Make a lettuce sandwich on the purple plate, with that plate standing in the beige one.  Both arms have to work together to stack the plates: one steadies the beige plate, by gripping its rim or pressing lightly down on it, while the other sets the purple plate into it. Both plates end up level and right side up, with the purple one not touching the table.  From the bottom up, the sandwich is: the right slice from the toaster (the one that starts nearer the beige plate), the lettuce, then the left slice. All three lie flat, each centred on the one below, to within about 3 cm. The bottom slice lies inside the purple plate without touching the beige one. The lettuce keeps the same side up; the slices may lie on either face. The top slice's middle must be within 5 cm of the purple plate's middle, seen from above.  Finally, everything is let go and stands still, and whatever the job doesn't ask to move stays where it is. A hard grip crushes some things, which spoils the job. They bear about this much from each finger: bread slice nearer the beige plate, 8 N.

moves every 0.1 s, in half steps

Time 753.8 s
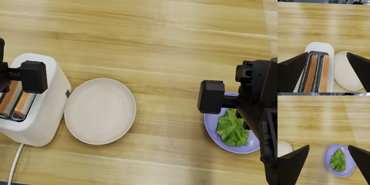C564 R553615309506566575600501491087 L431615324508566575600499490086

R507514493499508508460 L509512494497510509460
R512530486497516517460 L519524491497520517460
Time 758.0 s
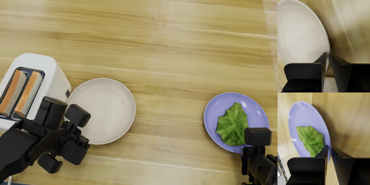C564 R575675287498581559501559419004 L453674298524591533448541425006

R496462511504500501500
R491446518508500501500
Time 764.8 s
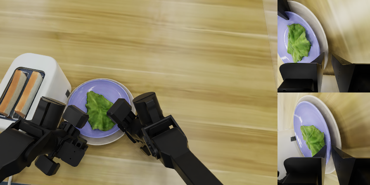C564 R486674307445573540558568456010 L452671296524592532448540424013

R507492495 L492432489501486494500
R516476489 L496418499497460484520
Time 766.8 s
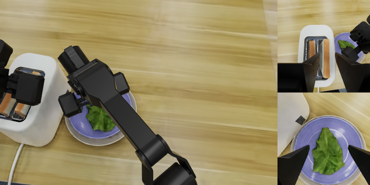C564 R467663324485595529590501543087 L430623317513586549597499476034

R498494502
R498494502
R498496502
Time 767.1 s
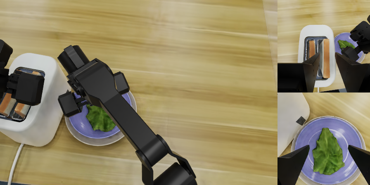C564 R467663324485594529590501543087 L430623317513586550597499476034

hold
hold
hold
R498496500
R498496500
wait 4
R500506500 L500508500
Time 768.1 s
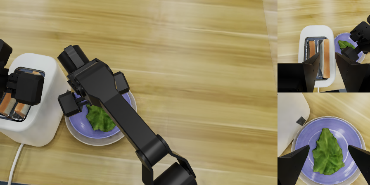C564 R467663324485594529590501543087 L430623317513586550597499476034

R498510500 L498514498
R500530500497500496500 L499532496
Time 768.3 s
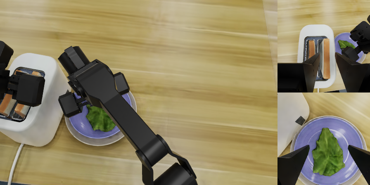C564 R467664325485594529590501543087 L429625317513586550597499476034

R498544502495500497500 L499546496
R498546502 L500550498
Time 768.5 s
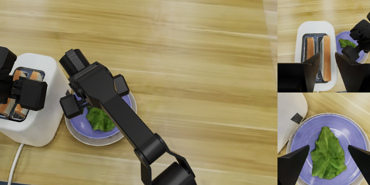C564 R467669325486595528590501543087 L429629316513586550597499476034

R498544502497500496500 L497548496500498500500
R498536502 L500538498500498500495
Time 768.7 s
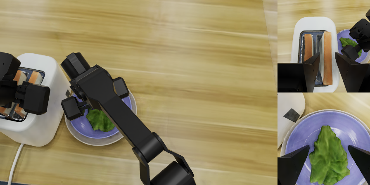C564 R466672325486595527590500543087 L429634316513586550597499476032

R500528500 L502532498500500498495
R500520500498500500495 L500522500500500498495
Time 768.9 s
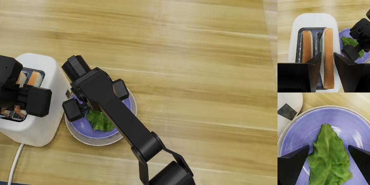C564 R466675325487595527590500543084 L429636316513585550597499477027

R500512502500500500495 L500512500500500500495
R500506500500500500495 L500504500500500500495
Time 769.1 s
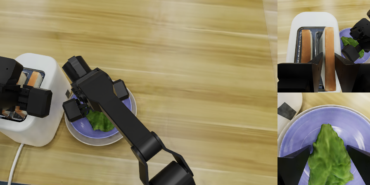C564 R466675325486595527590501543080 L429637316513585550597499476021

R500504500500500500495 L500502500500500500495
R500504498500500500495 L502502500500500500495
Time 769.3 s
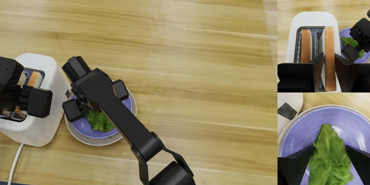C564 R466675325486595527590501543073 L429637316513585550597499476017

R502504500500500498495 L500500500500500500495
R502504500500500498495
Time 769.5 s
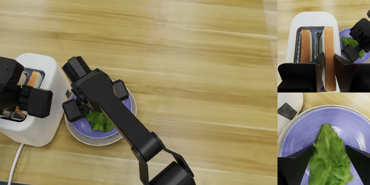C564 R466675325486595528590501543072 L429637316513585551597499476015

R500502500498500500495 L500502500500500500495
R502504500498500500495
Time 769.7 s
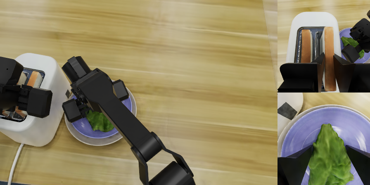C564 R466675325486595527590501543071 L429637316513585551597499477012

R500502502500500500495
R502504500500500498495
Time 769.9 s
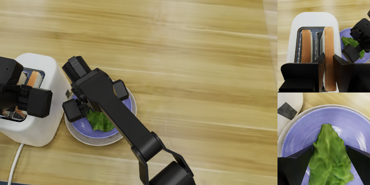C564 R466675325486595527590501543071 L429637316513585551597499477011

R502504500500500498509
hold
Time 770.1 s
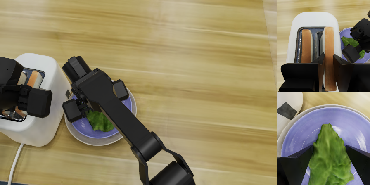C564 R466675325486595527590501543071 L429637316513585551597499477011

hold
R500496500 L500494500
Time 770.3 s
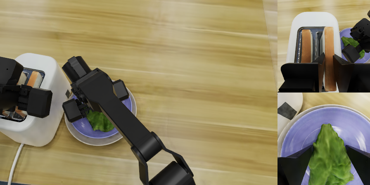C564 R466675325486595527590501543071 L429637316513585551597499477011

R500492500 L500484500
R500474500500500502500 L500462500
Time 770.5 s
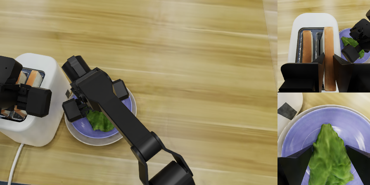C564 R466674325487595527590500543071 L429635316513585551597499477011

R502458502503500504500 L498446500
R505444503507502505500 L496420499
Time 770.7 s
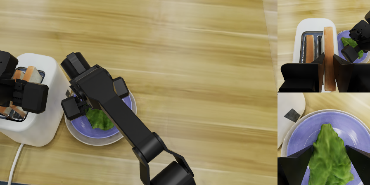C564 R466670325486595528590501543071 L429629316513585551597499477011

R512438508509504506500 L498404500
R535450522507508505500 L502406498
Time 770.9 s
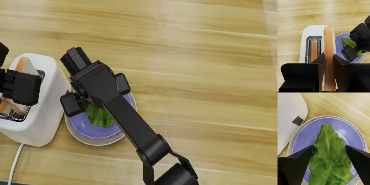C564 R468664326484594531591502542071 L428619316513585551597499477011

R555462537505514503500 L508420497
R578480549502520502500 L529450493
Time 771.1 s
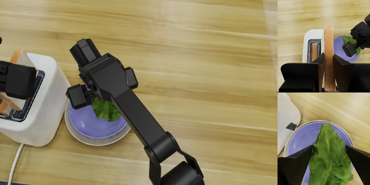C564 R474661330485593533593502536071 L430612316513585551597499476011

R589490553500522502500 L547472489
R599496551500524500500 L575496488507514507500
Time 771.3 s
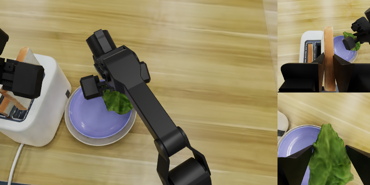C564 R484660336488593534596502529071 L436611315513585551597500475011

R600496549500524500500 L595508487514528512500
R601498543500524500500 L600530502529550523500
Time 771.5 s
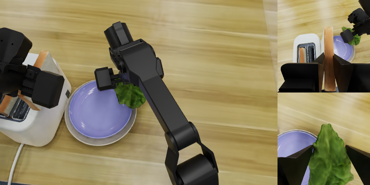C564 R494660341491593535598502521071 L446612314515583554593507463011

R603496540500524500500 L591540518538564530500
R600496535500524500500 L575556531541568537500
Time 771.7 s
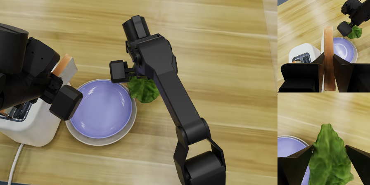C564 R504660345494593536599502512071 L454617316520576561580523445011

R592494528502522500500 L561562534544566539500
R564498519500514500500 L553570525548566542500
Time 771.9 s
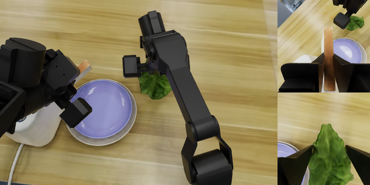C564 R511659347495593536600502507071 L459622318524572566566537435011

R543498513500510500500 L550576517555568545500
R517498505 L540582507553560545500
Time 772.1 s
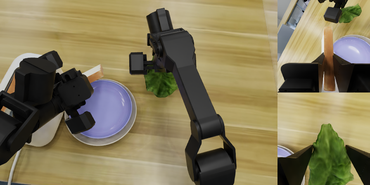C564 R516659348497593537600502503071 L465632320533561572536563431011

R504500501 L531586501548552542500
L518578501531532527500
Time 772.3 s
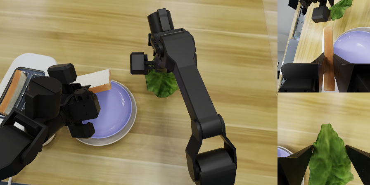C564 R516659348497593537600502503071 L467641320538554575517576437011

L507570505519518515500
L499548508509508504500
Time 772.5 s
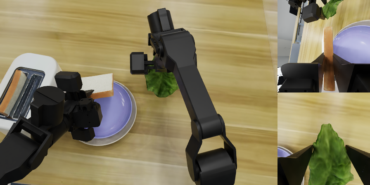C564 R516659348497593537600502503071 L467647321540552576511580440011

L497536507
L497516505
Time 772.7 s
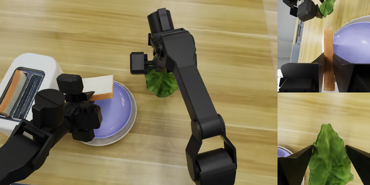C564 R516659348497593537600502503071 L467650321540551576510580441011

L500506500
hold
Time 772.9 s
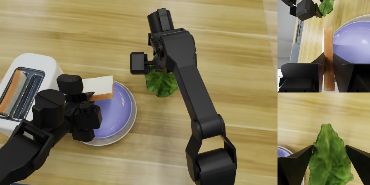C564 R516659348497593537600502503071 L467651322540551576510580441011

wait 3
L502506502
L506514501
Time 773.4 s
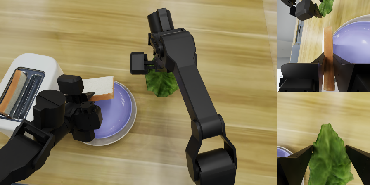C564 R516659348497593537600502503071 L468651321541551576510580441011

L512524498502500500500
L514532498
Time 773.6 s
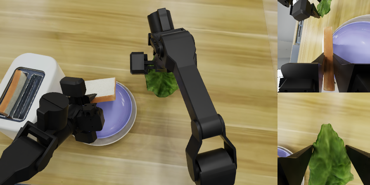C564 R516659348497593537600502503071 L469654321541550576510581442011

L510534500
L504526501
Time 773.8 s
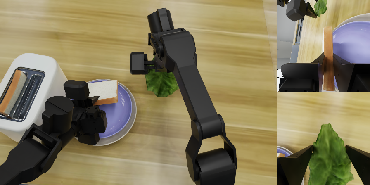C564 R516659348497593537600502503071 L470657321541550576510581442011

L502518500500500502540
L500510500500500502540
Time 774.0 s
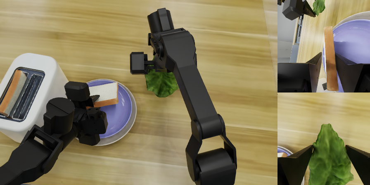C564 R516659348497593537600502503071 L470659321540550576510581442025

L500506498500500500540
L500500500502500500525
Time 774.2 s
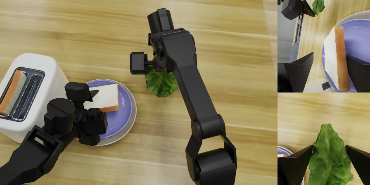C564 R516659348497593537600502503071 L470659321540550577510581442065

L500500500500500500511
hold
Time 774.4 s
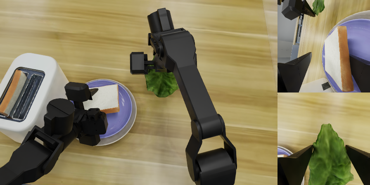C564 R516659348497593537600502503071 L470659321540550577510581442071

hold
hold
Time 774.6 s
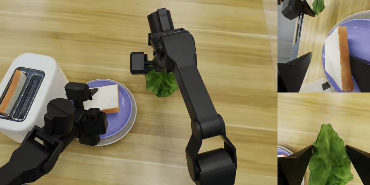C564 R516659348497593537600502503071 L470659321540550577510581442071

hold
L501500496
L502502489
L506500475
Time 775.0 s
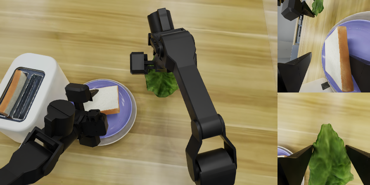C564 R516659348497593537600502503071 L470659320540550577509581442071

L506500464
L508494454
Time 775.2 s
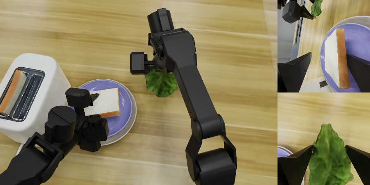C564 R516659348497593537600502503071 L471659316540550577509581442071

L509486448
L496464456495492495500
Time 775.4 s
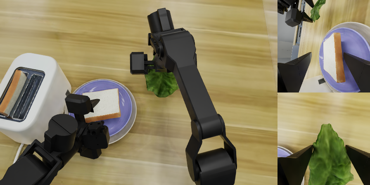C564 R516659348497593537600502503071 L471657311540550577510581442071

L482448467490484490500
L439430491475464476495
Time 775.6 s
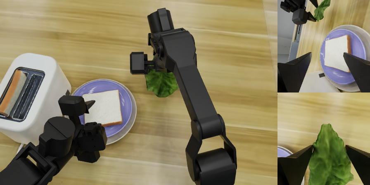C564 R516659348497593537600502503071 L470653309538551577515579441071

L406426509463448464495
L382428519455434455495
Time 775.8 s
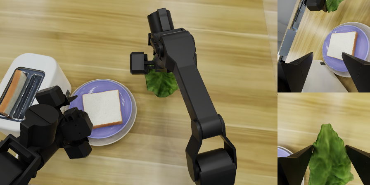C564 R516659348497593537600502503071 L458643310527559576541565436065

L378436522455432453495
L376438522453430454495
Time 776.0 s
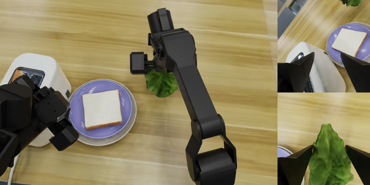C564 R516659348497593537600502503071 L449638312520565573560551439059

L378440522453432454495
L382440521455432455495
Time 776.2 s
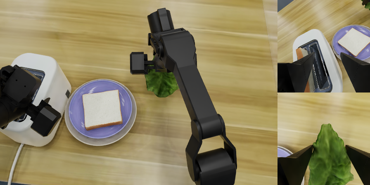C564 R516659348497593537600502503071 L436632314514574566581530449057

L386440521455434455495
L419458515468454467495
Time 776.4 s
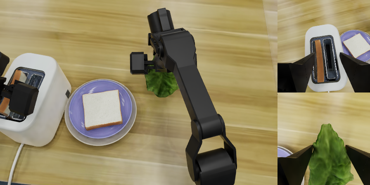C564 R516659348497593537600502503071 L423625317511583555595507471049

L448474507480470479495
L481488506492488491495
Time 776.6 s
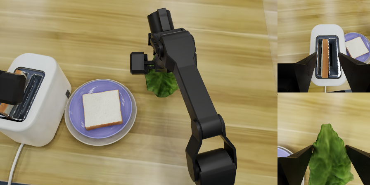C564 R516659348497593537600502503071 L419623318511585551598500479045

L494494501497496496495
L502500500500502500495
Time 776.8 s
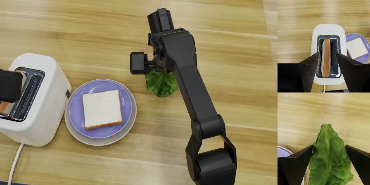C564 R516659348497593537600502503071 L418622318511585551598499480040

L500500500500500500495
L500502500500500500495
